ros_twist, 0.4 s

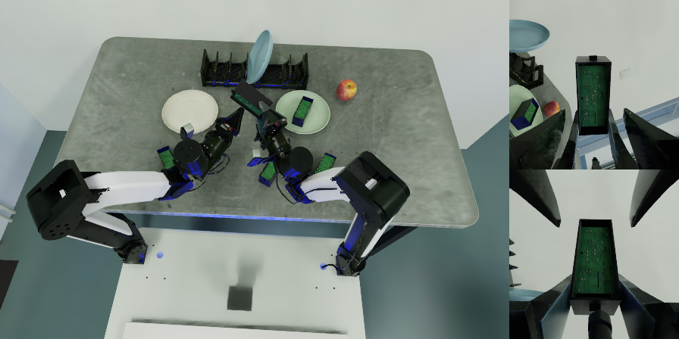R 342 -28 258, 82 49 30, -17 -29 94, 40. L 309 28 267, 87 -49 9, -24 -26 93, 58. Camera -187 -29 920, 47 1 -89, 5 -100 2

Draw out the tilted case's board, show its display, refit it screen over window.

right_twist: {linear: {x: 0.000, y: 0.000, z: 0.000}, angular: {x: 0.00, y: 0.00, z: 0.00}}
right_gripper: {position: 0.000}
left_twist: {linear: {x: 0.023, y: -0.016, z: -0.002}, angular: {x: 0.00, y: 0.00, z: 0.00}}
left_gripper: {position: 0.059}
